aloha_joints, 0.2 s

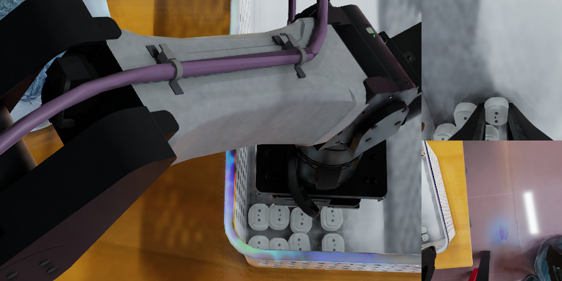R joints -12 75 90 -79 -6 -12, 273 -270 300, 45 1 -89, 2 -100 0, 90. L joints -43 118 77 -49 0 -57, 269 -24 15, 0 0 -100, 24 -97 0, 16. Camera 25 -6 770, 33 10 -94, 29 -96 0
[-0.755, 2.058, 1.347, -0.856, 0.004, -0.999, 0.18, -0.218, 1.303, 1.566, -1.384, -0.107, -0.214, 1.00]

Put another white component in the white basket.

[-0.744, 2.034, 1.314, -0.838, -0.003, -0.993, 0.10, -0.218, 1.303, 1.566, -1.384, -0.107, -0.214, 1.00]
